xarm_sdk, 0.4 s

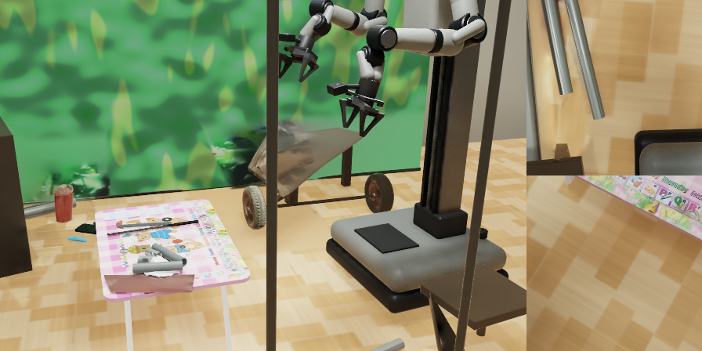R 473 -83 494, 51 23 -83, 41 -91 -1, 89. L 452 297 421, 29 -1 -96, -2 -100 1, 89. Base. Camera 1256 1665 857, -34 -87 -34, -93 37 0
right.set_servo_cartesian([472.5, -83.3, 494.4, -179.6, -34.4, 23.7])
right.set_gripper_position(843)
left.set_servo_cartesian([452.1, 297.1, 421.1, 179.7, -16.6, -0.8])
left.set_gripper_position(844)
base.move(0.0, 0.0, 0.0)

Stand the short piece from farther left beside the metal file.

right.set_servo_cartesian([472.7, -83.3, 494.6, -179.6, -34.3, 23.6])
left.set_servo_cartesian([452.3, 297.0, 421.2, 179.7, -16.6, -0.8])
left.set_gripper_position(841)
base.move(19.3, -2.3, -0.6)
